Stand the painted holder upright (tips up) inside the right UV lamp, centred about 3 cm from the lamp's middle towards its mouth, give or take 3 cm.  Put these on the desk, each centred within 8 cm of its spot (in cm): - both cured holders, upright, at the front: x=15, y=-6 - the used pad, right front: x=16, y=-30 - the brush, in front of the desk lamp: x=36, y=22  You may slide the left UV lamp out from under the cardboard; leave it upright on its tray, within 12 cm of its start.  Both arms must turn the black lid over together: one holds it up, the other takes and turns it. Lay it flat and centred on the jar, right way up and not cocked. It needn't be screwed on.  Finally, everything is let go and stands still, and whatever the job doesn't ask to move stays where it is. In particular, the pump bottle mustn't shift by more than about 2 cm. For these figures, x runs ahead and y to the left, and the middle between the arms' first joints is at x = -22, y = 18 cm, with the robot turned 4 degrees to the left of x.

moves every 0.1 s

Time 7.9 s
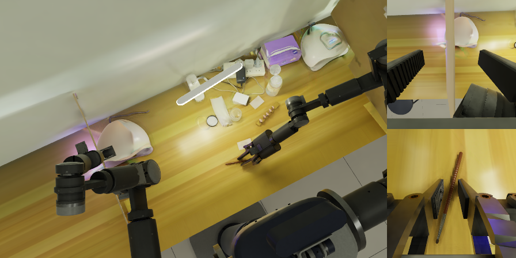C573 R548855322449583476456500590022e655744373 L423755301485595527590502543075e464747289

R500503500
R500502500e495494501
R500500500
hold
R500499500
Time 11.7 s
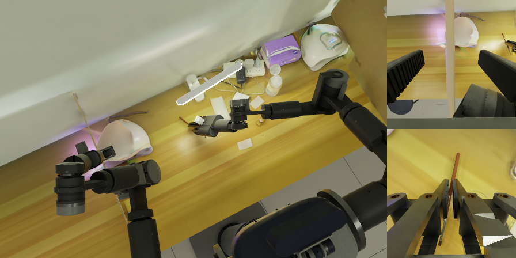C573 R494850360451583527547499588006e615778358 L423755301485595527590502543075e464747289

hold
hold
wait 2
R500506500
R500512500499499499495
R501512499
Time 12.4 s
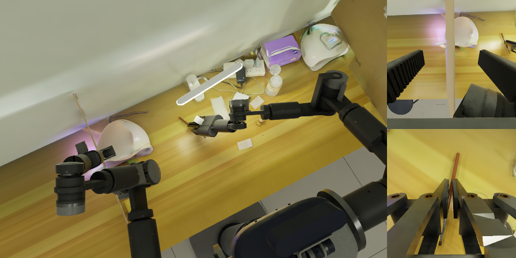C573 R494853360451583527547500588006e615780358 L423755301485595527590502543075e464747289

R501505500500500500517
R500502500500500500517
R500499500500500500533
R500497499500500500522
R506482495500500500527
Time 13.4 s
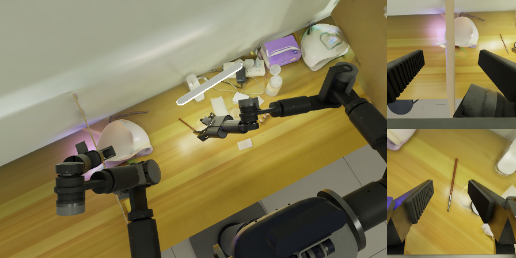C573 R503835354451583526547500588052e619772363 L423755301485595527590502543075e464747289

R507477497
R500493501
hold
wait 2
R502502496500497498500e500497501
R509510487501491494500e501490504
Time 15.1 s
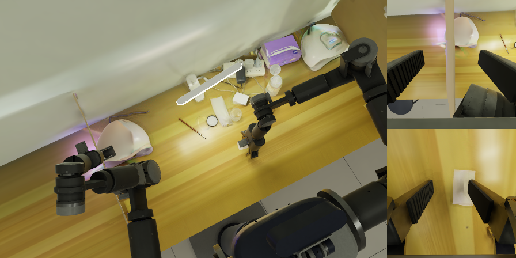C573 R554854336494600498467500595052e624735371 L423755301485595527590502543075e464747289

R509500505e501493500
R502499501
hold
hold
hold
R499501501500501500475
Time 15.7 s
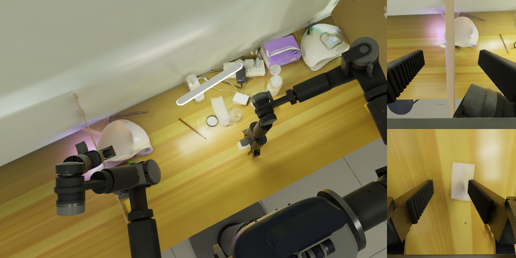C573 R555854337495600498467500594049e625733371 L423755301485595527590502543075e464747289

R499502501500502500475
R500502501500502500483
R500502501500502500500
R499502501500502500500
R499503500500502500500
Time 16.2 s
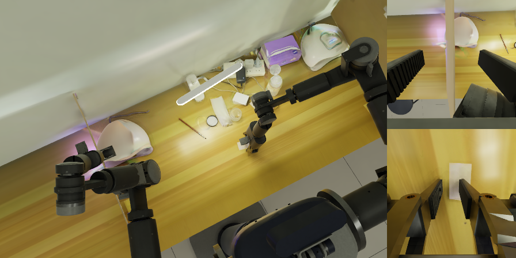C573 R555854338495600498471500596026e625733371 L423755301485595527590502543075e464747289

R499503500500502499500
R500502500500502499500
R499502500500502500500
R499502501500502500500
hold
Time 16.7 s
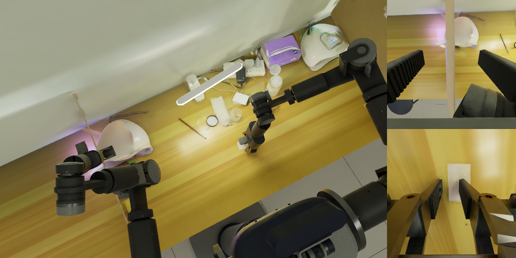C573 R554855338495600499474500597026e624734371 L423755301485595527590502543075e464747289

R500502500
R500503500
R500503499
R500503499
R500500500
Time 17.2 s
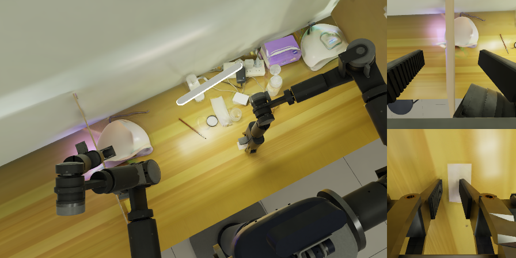C573 R554856338495600499475500597026e623734371 L423755301485595527590502543075e464747289

R500500500
R500500500
hold
R500499500500500500474
R500498500500500500474
R500498500500500500484
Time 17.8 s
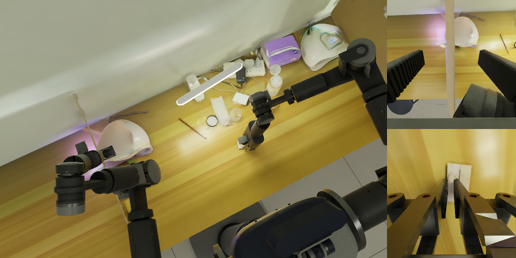C573 R554855339495600499475500597009e624734371 L423755301485595527590502543075e464747289

R501499500500500500492
R501499500500500500492
R500500500500500500492
R500481500
R500462500
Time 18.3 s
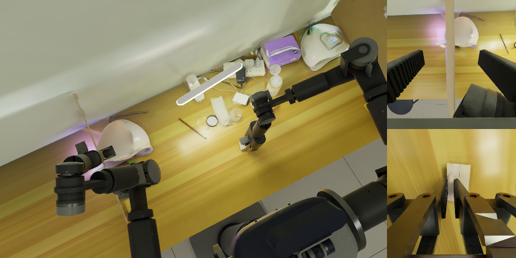C573 R555851338497600498475501597009e624731371 L423755301485595527590502543075e464747289

R498454502
R499454502
R498473503
R498493503
hold
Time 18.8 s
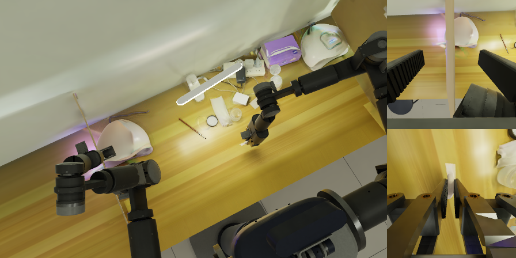C573 R554836338495600499475500597008e627722371 L423755301485595527590502543075e464747289

hold
hold
hold
hold
hold
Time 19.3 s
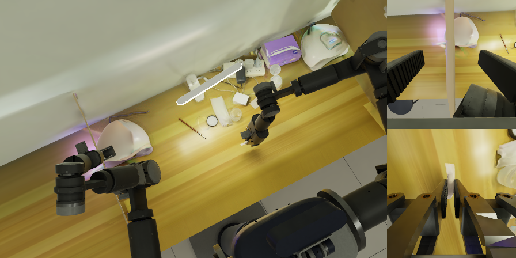C573 R554836338495600499475500597008e627722371 L423755301485595527590502543075e464747289

hold
hold
hold
hold
hold
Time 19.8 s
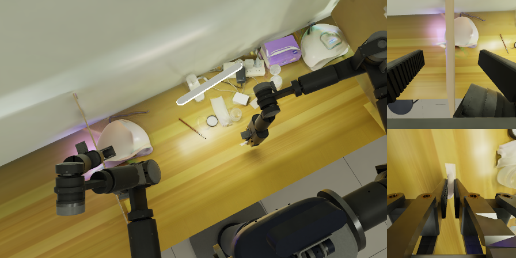C573 R554836338495600499475500597008e628721371 L423755301485595527590502543075e464747289

hold
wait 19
R528505512504499496492e511494501
R592513537511498486492e534482502
R638512549515499479492e552474500
R613503536511500483492e544479498
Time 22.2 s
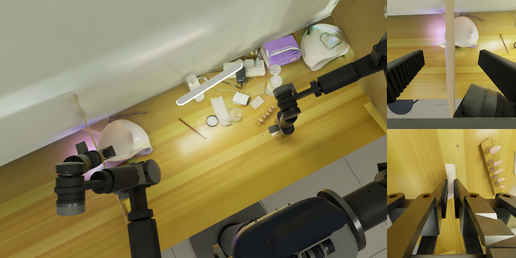C573 R593841352516598514471491595008e639716371 L423755301485595527590502543075e464747289

R551499514504500493492e521491499
R510499503
hold
hold
hold
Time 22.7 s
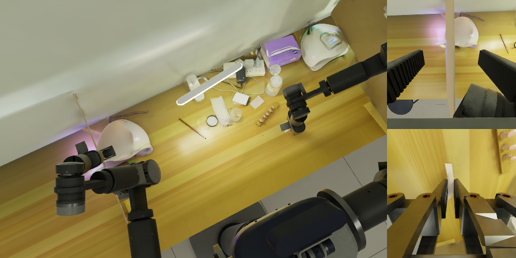C573 R601841355519597516471490595008e645714371 L423755301485595527590502543075e464747289

hold
hold
hold
R506501502500504500492e505497499
R521503508500515503492e521488496
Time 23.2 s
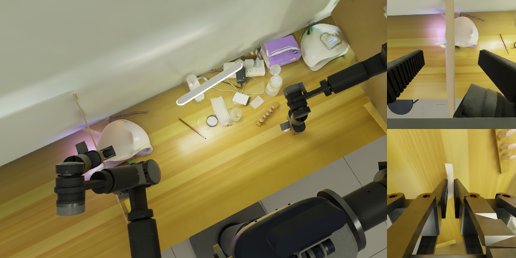C573 R602842356518597515476489597008e648712370 L423755301485595527590502543075e464747289

R539504515500527506492e543478491
R553503520499538508492e561473484
R554503520500544511492e569473477
R553502518500546513492e569477471
R543501514500542514492e564482469
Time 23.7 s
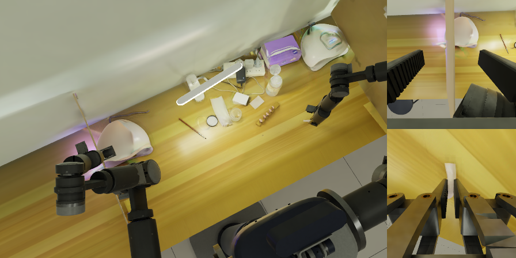C573 R625844364504600503549495587008e676701362 L423755301485595527590502543075e464747289

R533501512501534511492e550490472
R520500507500521507492e530496482
R509500503500508503492e513498492
R503500501
hold
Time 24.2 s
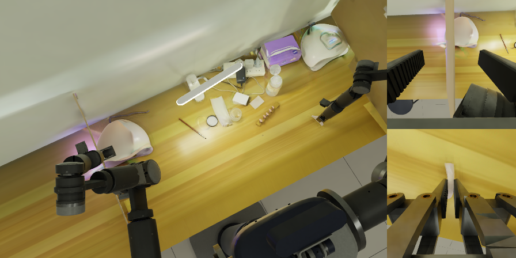C573 R632844366496600503571500571008e689698355 L423755301485595527590502543075e464747289

hold
hold
hold
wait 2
R498505498
R496511497
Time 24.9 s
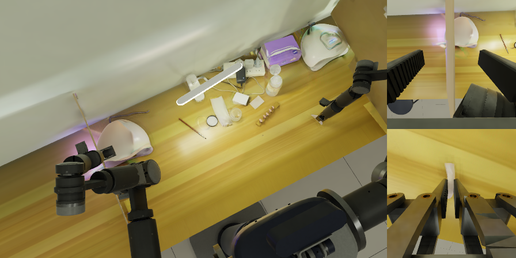C573 R631845367496600504571500570008e688698355 L423755301485595527590502543075e464747289

R496513495
R496513494
R496513494
R497514495
R497514495
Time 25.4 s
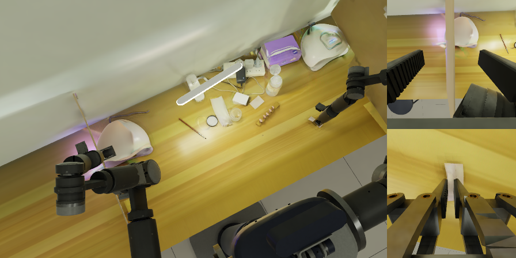C573 R630852364496600504571500570008e682701360 L423755301485595527590502543075e464747289

R496513495
R497508496e487502506
R500503498500500499516e492498503
R501501500500500499516
R499499499499500500524
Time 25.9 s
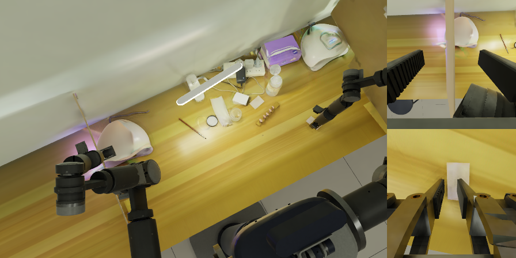C573 R629854363497600504571500570023e679702361 L423755301485595527590502543075e464747289

R500498499500500500514
R500476500500500500512
R500453500500500500507
R498468505
R497490505
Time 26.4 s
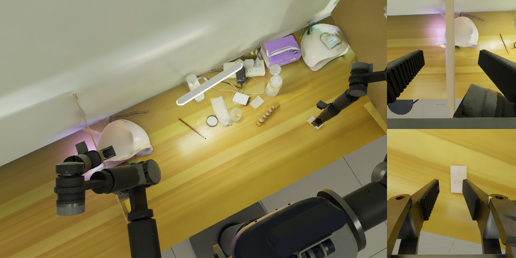C573 R628842363496600504571500570036e684695356 L423755301485595527590502543075e464747289

hold
hold
R499501502500499501500e501501500
R494505507502498504500e502503501
R489509513504498506500e502505502
R485512518505496509500e502508503
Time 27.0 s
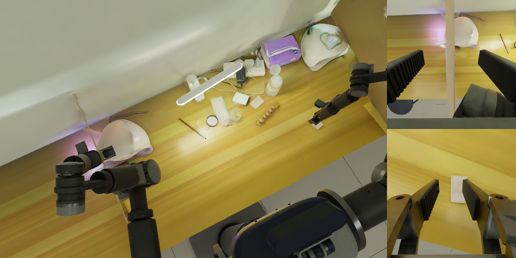C573 R624845368488599508568502573036e685697356 L423755301485595527590502543075e464747289

R481514522506494511500e502509504
R481514523507494512500e502511505
R481512522508492514500e503512504
R482510519508491514500e504512504
R485508515508491513500e504513504
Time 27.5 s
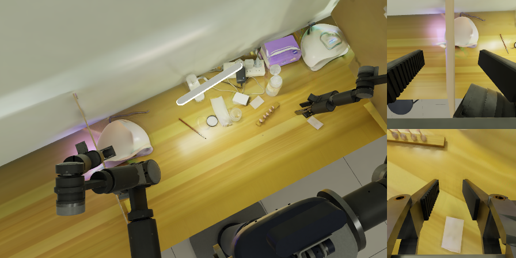C573 R611849380461590518555507583036e686702359 L423755301485595527590502543075e464747289

R486505510508490513500e504513504
R488502505507490513500e504512504
R491499500507490511500e503511503
R495499497506492509500e503510502
R497499495504493508500e503508502
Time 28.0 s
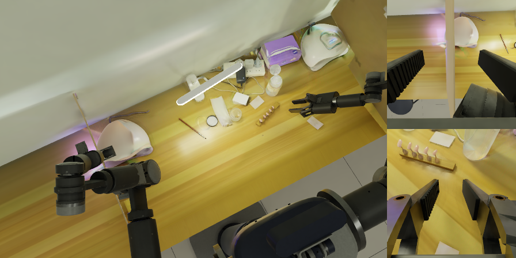C573 R604848381438576520537506593036e688708360 L423755301485595527590502543075e464747289

R499499495503494506500e502506501
R500500497501497503500e501503501
Re500501500
hold
hold
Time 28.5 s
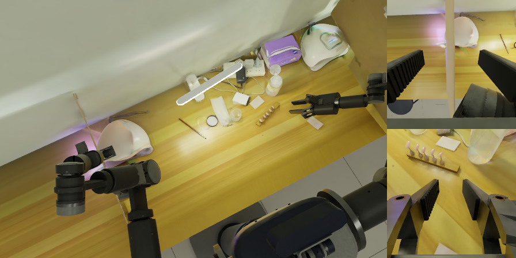C573 R604848380434573518533506594036e687709361 L423755301485595527590502543075e464747289

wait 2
R500500504501498500500e497500502
R497500514504494501500e484499508
R493500522507487501500e467498515
R491502521507480500500e454497519
R489502515505474498500e446498520
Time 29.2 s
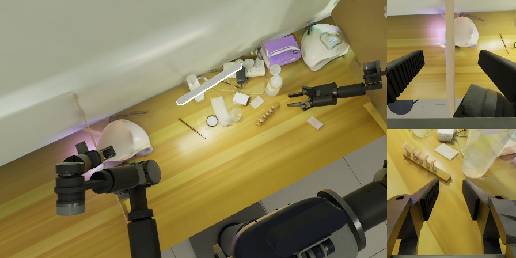C573 R601847388429570509510498599036e674709366 L423755301485595527590502543075e464747289

R490502507502472496500e443500517
R493502501500473494500e445501513
R497503498499479494500e455502509
R499502498499486496500e472502505
R500501500500494498500e488501502
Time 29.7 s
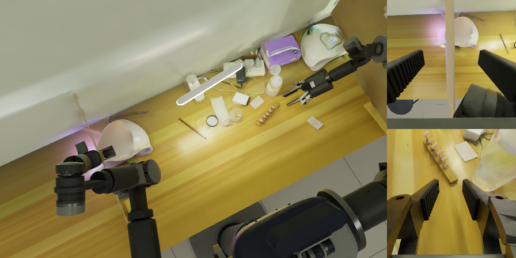C573 R599848388436575483473499596036e653709371 L423755301485595527590502543075e464747289

hold
hold
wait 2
R488506498e492504502
R468517493500499500500e479512504
R464519489e478514505
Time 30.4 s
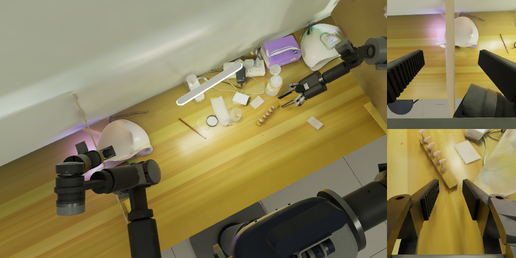C573 R592852387437576482472499596036e648711372 L423755301485595527590502543075e464747289

R481510492e488508502
R495503497
hold
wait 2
R501501500500500499508
R501502500500499499508
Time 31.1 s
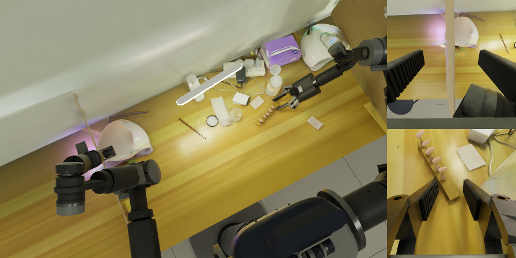C573 R588854385437575482471499596040e645713372 L423755301485595527590502543075e464747289

R500501500500499500506
R500502500
R500502500
R500502500
R501503500
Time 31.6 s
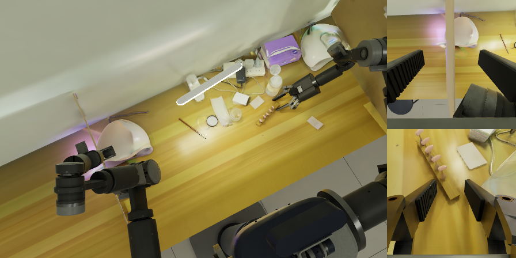C573 R588855385437576481471499596043e645714373 L423755301485595527590502543075e464747289

R500503500
R500503499
R501503500
R500503500
R500500500
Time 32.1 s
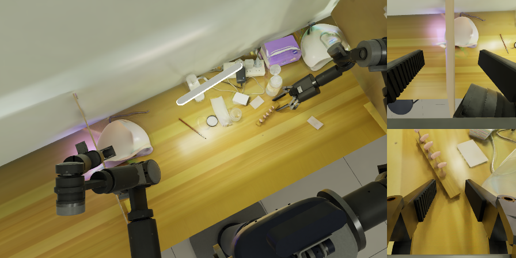C573 R589856386437575481471500596044e645715373 L423755301485595527590502543075e464747289

R500500500
hold
R501500500
R501499500
hold
R500498500500500500483
R501497500500500500483
R500497500500500500480
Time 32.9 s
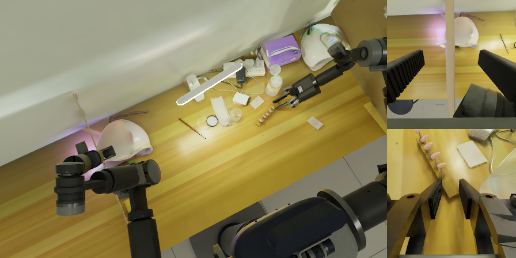C573 R589855386437576481471499596026e645714373 L423755301485595527590502543075e464747289

R500498501500500500494
R500498500500500500484
R500498500500500500485
R501498500500500500487
R501499500500500500488
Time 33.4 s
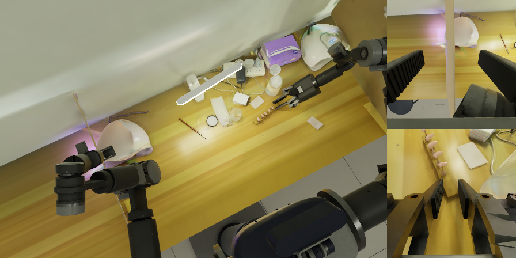C573 R589855385437575481471500596022e645713372 L423755301485595527590502543075e464747289

R503485489500500500488
R505470477
R506462475500501500489
R506462476500501500490
R506462476500500500490
